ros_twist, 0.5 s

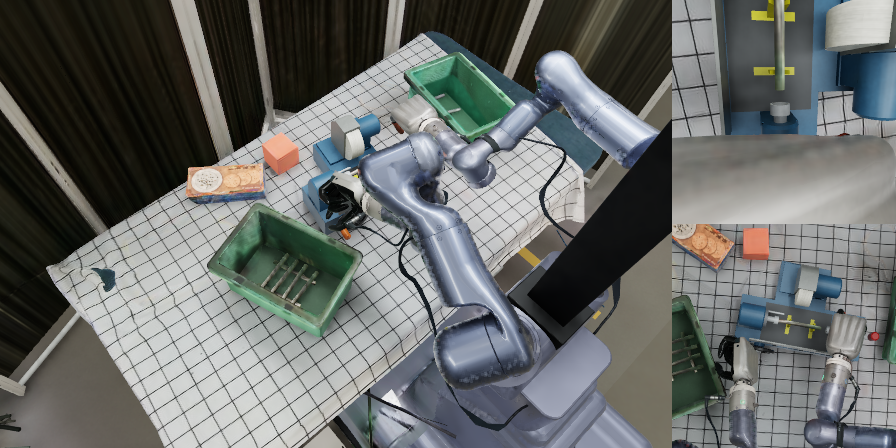R 493 -163 170, 16 5 -99, 97 -17 15, 34, tips -13 92 121, -28 121 144, -27 72 89, -41 85 76, -54 84 63. L 424 135 167, 4 59 -80, 84 -46 -29, 31, tips 1 97 115, 18 126 137, 22 85 85, 38 88 75, 62 88 84. Camera -26 490 1081, 41 -34 -85, -63 -77 0

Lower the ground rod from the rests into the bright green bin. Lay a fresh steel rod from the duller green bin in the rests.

right_twist: {linear: {x: 0.029, y: 0.129, z: -0.039}, angular: {x: 0.10, y: -0.13, z: 0.02}}
right_gripper: {position: 0.026}
right_thumb: {thumb_x: 0.001, thumb_y: 0.002, thumb_z: -0.002}
right_index: {index_x: 0.000, index_y: -0.004, index_z: -0.001}
right_middle: {middle_x: 0.000, middle_y: 0.000, middle_z: 0.000}
right_ring: {ring_x: 0.000, ring_y: 0.000, ring_z: 0.000}
right_little: {little_x: 0.000, little_y: 0.000, little_z: 0.000}
left_twist: {linear: {x: 0.022, y: 0.079, z: 0.015}, angular: {x: -0.35, y: -0.02, z: 0.60}}
left_gripper: {position: 0.028}
left_thumb: {thumb_x: 0.000, thumb_y: 0.000, thumb_z: 0.000}
left_index: {index_x: 0.000, index_y: 0.000, index_z: 0.000}
left_middle: {middle_x: 0.000, middle_y: 0.000, middle_z: 0.000}
left_ring: {ring_x: 0.000, ring_y: 0.000, ring_z: 0.000}
left_little: {little_x: 0.000, little_y: 0.000, little_z: 0.000}
